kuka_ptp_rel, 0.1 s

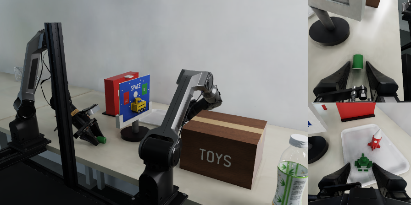R joints 5 145 -105 58 58 -108, 500 -100 28, 13 74 -66, 98 -19 -2, 65. L joints -21 110 -10 47 -49 1, 174 103 15, 24 -68 -69, -94 -35 1, 44. Camera -507 -614 491, 79 52 -31, 55 -84 0

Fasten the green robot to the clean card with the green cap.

R: PTP_REL {A1 -0.01, A2 -0.02, A3 -0.03, A4 -0.03, A5 0.03, A6 0.05}
R: GRIP(64.1)
L: PTP_REL {A1 -0.09, A2 -0.11, A3 -0.01, A4 -0.06, A5 0.24, A6 -0.12}
L: GRIP(45.2)
